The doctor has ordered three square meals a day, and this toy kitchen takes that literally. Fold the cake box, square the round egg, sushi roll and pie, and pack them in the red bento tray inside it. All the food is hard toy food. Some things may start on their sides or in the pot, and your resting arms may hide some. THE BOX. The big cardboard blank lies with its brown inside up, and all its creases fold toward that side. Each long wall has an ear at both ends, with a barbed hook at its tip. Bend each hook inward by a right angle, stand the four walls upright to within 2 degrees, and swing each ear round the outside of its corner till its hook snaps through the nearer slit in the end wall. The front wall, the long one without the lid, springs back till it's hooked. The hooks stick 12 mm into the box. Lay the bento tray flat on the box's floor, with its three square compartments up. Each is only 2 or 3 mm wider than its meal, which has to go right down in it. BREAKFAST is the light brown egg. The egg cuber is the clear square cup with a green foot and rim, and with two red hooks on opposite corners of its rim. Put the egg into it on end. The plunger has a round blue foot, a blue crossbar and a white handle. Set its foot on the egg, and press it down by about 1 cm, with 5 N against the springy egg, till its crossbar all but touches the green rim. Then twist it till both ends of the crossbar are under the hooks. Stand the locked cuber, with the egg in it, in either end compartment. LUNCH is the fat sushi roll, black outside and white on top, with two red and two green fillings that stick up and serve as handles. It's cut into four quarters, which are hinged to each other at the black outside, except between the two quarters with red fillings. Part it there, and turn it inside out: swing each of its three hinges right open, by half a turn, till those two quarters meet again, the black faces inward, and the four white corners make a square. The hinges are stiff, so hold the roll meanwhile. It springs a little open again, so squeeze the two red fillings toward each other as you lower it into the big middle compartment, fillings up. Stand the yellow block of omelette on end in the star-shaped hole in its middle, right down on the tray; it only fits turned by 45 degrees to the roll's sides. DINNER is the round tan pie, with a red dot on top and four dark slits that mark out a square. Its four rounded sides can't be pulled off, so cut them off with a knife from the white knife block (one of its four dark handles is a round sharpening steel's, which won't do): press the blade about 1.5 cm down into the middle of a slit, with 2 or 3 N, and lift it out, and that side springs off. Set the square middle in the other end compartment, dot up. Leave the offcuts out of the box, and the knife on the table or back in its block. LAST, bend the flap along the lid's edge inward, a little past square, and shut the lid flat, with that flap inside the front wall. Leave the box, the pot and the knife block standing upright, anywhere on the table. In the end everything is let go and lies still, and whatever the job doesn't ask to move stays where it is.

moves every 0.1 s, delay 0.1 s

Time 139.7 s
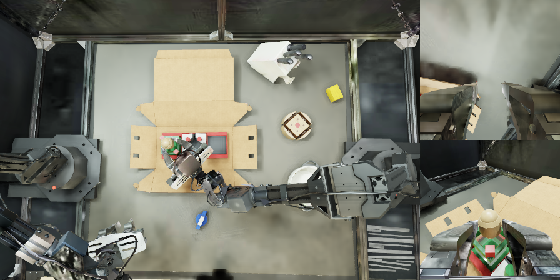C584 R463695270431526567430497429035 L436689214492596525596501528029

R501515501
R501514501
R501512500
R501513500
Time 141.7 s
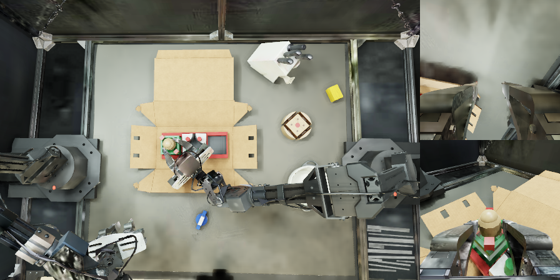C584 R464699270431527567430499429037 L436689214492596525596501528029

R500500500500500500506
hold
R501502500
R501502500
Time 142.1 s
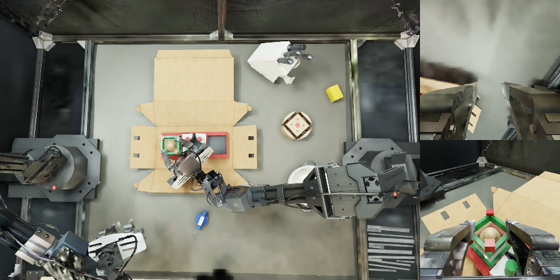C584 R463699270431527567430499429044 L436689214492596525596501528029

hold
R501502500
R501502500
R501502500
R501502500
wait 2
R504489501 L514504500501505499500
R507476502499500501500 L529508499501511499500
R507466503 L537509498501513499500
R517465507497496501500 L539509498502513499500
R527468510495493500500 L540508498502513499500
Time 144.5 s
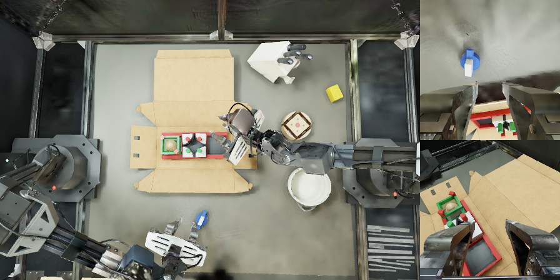C584 R501687282425553539447487416044 L480699212511593534595500469029

R526499511494499498500 L527505500502508499500
R527501510494500497500 L515501499501504499500
R531500509493500496500 L506498498
R537501512492500495500 L504498498
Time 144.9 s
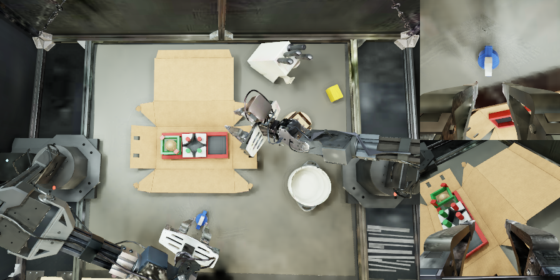C584 R511687286427559534447482417044 L486701212514592536593500463029

R526501511494501497500 L503498498
R526502510495501496500 L503497498
R531502509494501495500 L502498499
R538502514492503494500
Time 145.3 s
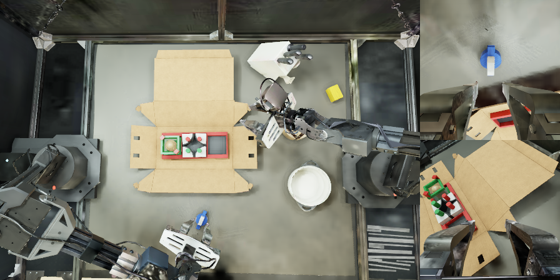C584 R522687290430565530445479419044 L487700212514592535593500463029

R526502510495503496500
R526502509495504496500 L500504500
R530502508494503495500 L498509501
R538503514493505493500 L497513501
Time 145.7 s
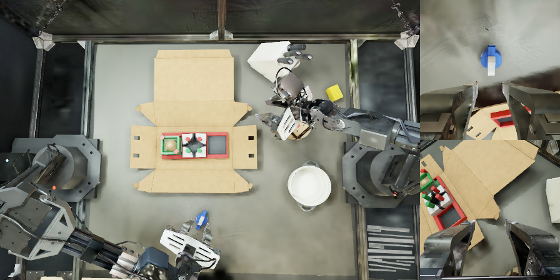C584 R533687294435571528441477423044 L487701212515592535593499462029

R526502511495504495500 L496511502
R526502510495504494500 L496508503
R529501511494505494500 L496505503
R536500517494507493500 L496505503
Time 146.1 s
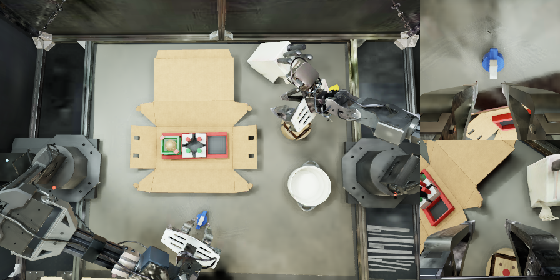C584 R544687298442577527435476428044 L488702212516592535592499462029

R538500518493508492500 L495505503
R538500516493509491500 L495504503
R536500516493509491500 L496503502
R536501516492509489500 L498502501
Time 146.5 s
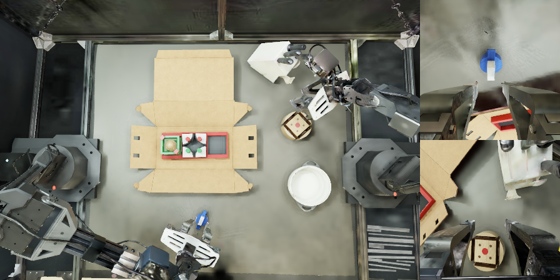C584 R558688303454585525425479437044 L487703212515592535593500462029

R536502517491509489500
R531503515492508490500
R532504515491509489500
R533503515490509488500
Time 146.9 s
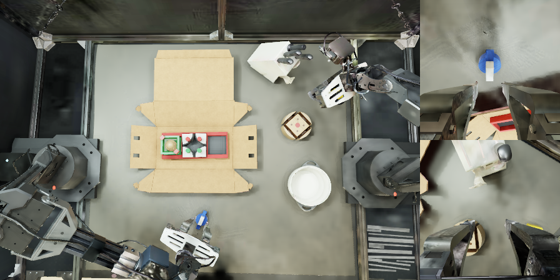C584 R571689307469593521417484447044 L486704212514592535593500462029

R526502513492508490500
R526505513490508489500
R527509513488507488500
R527516513485507486500
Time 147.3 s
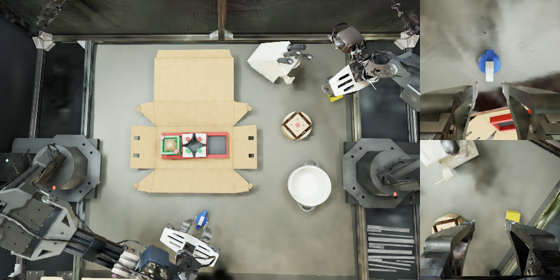C584 R582691311485598512410491457044 L486704212514592535593500462029

R523519511485506486500
R512514507489503491500
R506514505490501493500
R503515505491501494500
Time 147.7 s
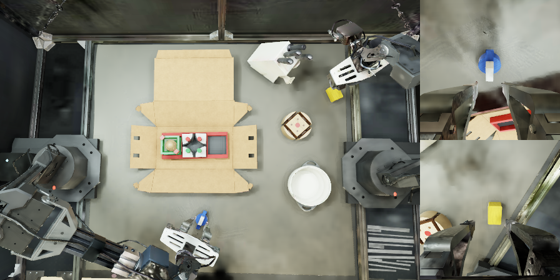C584 R589696313498600498408498462044 L486704212514592535593500462029

R502516504491501494500
R501514504492501495500
R500510504494501496500
R499508502497500498500
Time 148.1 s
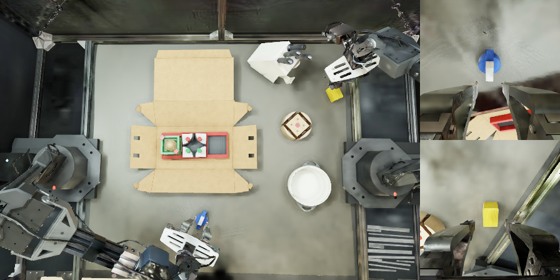C584 R590701314506599489407501462044 L486704212514592535593500462029

R498507501
R498508501
R498509500
R499510498
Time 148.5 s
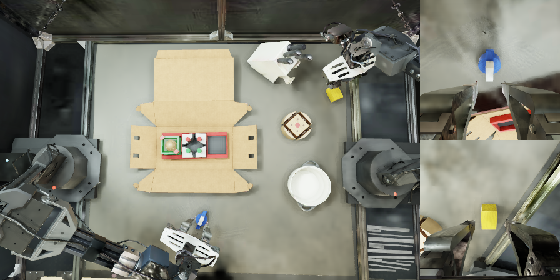C584 R590703314506599489408502462044 L486704212514592535593500462029

R500509497
R500507498
R499505498
R499504498
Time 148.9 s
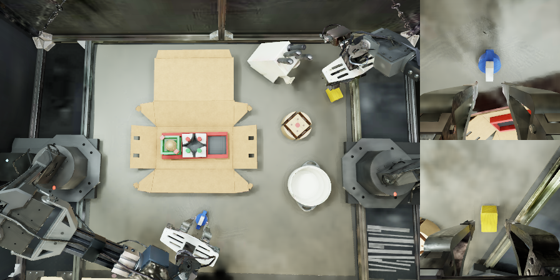C584 R590704314506599489408502462044 L486704212514592535593500462029

R498504497
R499504498
R499503499
R499502499
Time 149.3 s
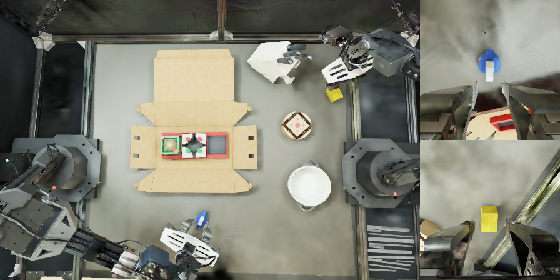C584 R590705314506599488407501462044 L486704212514592535593500462029

hold
hold
hold
L500505500
L500509500
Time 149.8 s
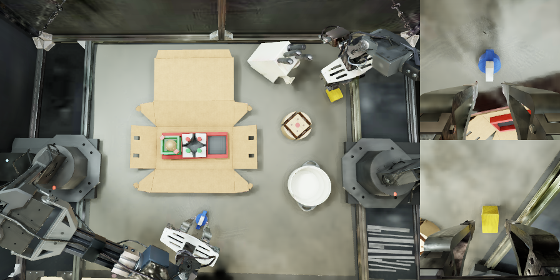C584 R590705314506599488407501462044 L487704212515592535593500463029

L499512501
L499511501
L500508501
L500508501
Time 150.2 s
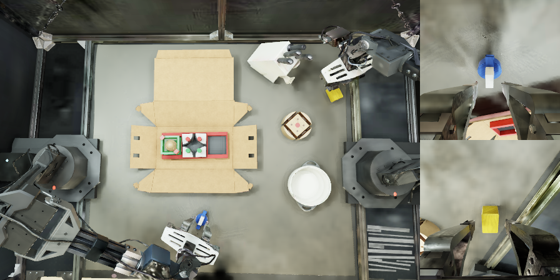C584 R590705314506599488407501462044 L486707212515592535593500462029

L500508501
L500509501
L500506501
L499504501
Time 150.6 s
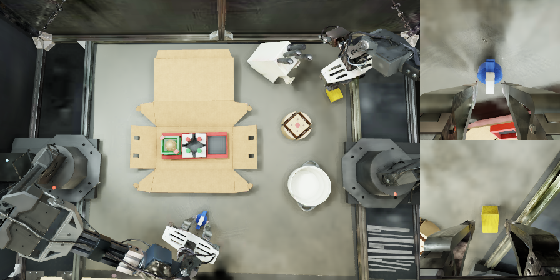C584 R590705314506599488407501462044 L487710212515592535593500462029

L499502501
L499502501
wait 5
L501499500499500500472
L501499500500500500472
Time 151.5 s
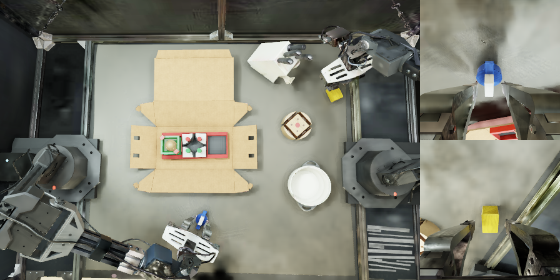C584 R590705314506599488407501462044 L486710212515592535593500462016

L501499500500501500485
L500500500500500500491
L501499500500500500491
L500500500500500500491
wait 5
L502475500499500499491
L505452498498500498491
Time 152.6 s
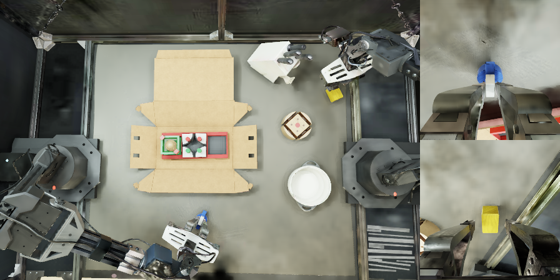C584 R590705314506599488407501462044 L486710213514592536593501462010

L501436507498500497491
L495433518498500498491
L490450529
L487466535
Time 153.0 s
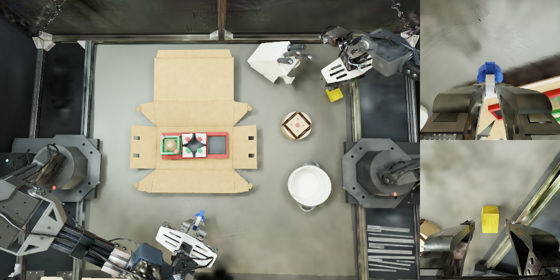C584 R590705314506599488407501462044 L485691218514593535592500461010

L485477536
L485484537500499498491
L484490538
L484495540
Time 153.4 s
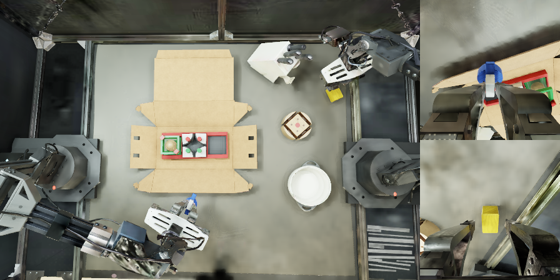C584 R590705314506599488407501462044 L479686230514592535593500462010

L489496527
L490496526
L486498530
L485497538
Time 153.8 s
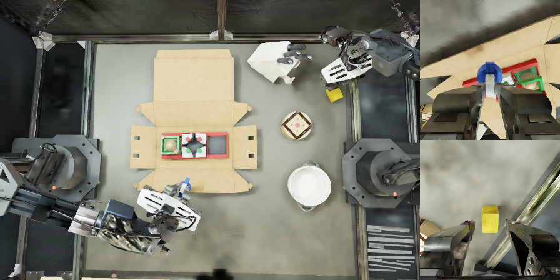C584 R590705314506599488407501462044 L475686241515592535592500462010

L490498528
L489498527
L487499530
L484499538
